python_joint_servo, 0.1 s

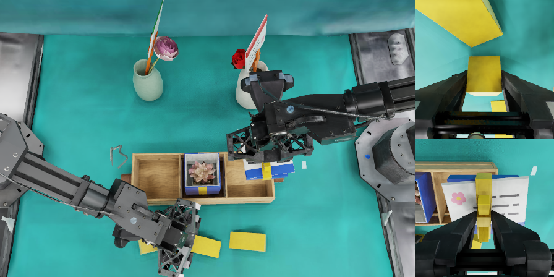R joints 3 4 14 -2 76 93, -23 -131 154, 4 -10 -99, 3 -99 10, 16. L joints -23 27 10 3 38 169, -184 25 22, -6 -25 -97, 97 -24 0, 36. Camera -222 0 827, 33 -2 -94, -1 -100 2
right.servo_j([0.061, 0.069, 0.249, -0.029, 1.327, 1.626])
right.gripper.move(0.016)
left.servo_j([-0.407, 0.480, 0.172, 0.059, 0.663, 2.944])
left.gripper.move(0.036)

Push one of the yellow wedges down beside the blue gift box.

right.servo_j([0.101, 0.331, -0.128, -0.080, 1.503, 1.665])
right.gripper.move(0.000)
left.servo_j([-0.415, 0.386, 0.173, 0.055, 0.750, 2.943])
left.gripper.move(0.024)
